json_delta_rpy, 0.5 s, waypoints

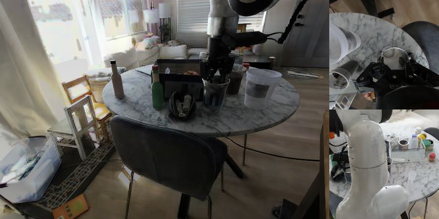R 497 32 113, 0 0 -100, 34 94 0, 58. Camera 271 570 332, 58 -65 -49, -76 -64 -4

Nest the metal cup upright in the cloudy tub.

{"arm": {"position": {"x": -11.6, "y": -8.1, "z": 149.9}, "rotation": {"roll": -0.1, "pitch": 0.5, "yaw": 0.0}, "grip": 0.79}}
